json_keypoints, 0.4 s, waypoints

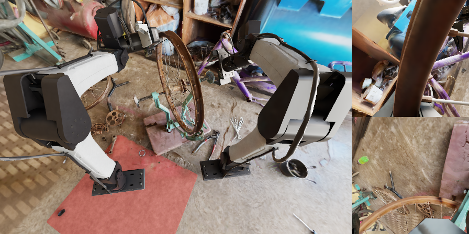R 401 -232 401, 56 35 -75, -74 -20 -64, 98. L 446 -20 546, 32 -95 0, -59 -20 -78, 14. Camera -60 -3 790, 51 -6 -86, -12 -99 0
{"right": {"points": [334.7, -273.9, 490.9, 444.9, -219.7, 438.2, 357.7, -243.5, 362.8]}, "left": {"points": [408.1, 94.2, 547.0, 436.1, -22.9, 532.9, 456.5, -16.2, 559.8]}}

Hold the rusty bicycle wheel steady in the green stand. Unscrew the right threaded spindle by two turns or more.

{"right": {"points": [368.7, -240.3, 506.3, 427.7, -200.3, 393.2, 315.1, -234.1, 384.0]}, "left": {"points": [408.0, 94.2, 547.0, 440.3, -21.5, 538.4, 452.4, -17.5, 554.3]}}
